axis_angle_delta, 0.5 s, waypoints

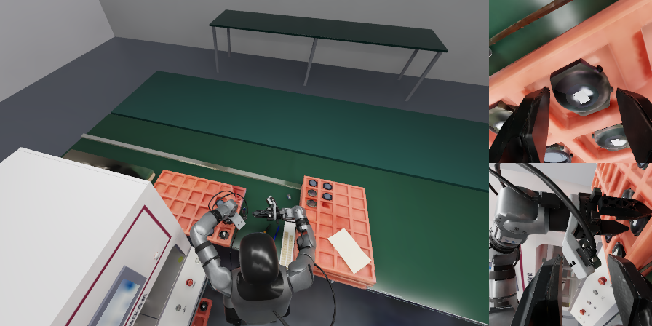R 307 -12 158, 7 100 -1, 20 -2 -98, 34. L 325 115 69, 8 8 -99, -67 75 1, 51. Camera -128 67 1104, 63 -4 -78, -6 -100 0

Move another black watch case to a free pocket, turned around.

right position: 0.0 0.0 0.0; rotation: 0.63 0.22 0.75 0.1; gripper: 3.4
left position: 0.2 0.1 2.5; gripper: 5.0
